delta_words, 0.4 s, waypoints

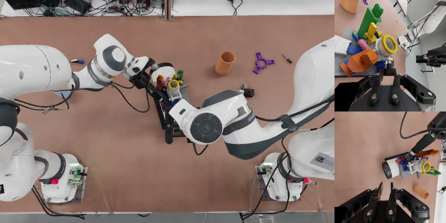R 82 760 235, -1 94 33, -2 -33 94, 26. L -25 814 356, 66 62 -43, 24 -71 -66, 32. Camera 1038, 0 94 35, 100 0 0

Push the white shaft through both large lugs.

R close 1 L right 10 away 4 tipaway 0 close 31
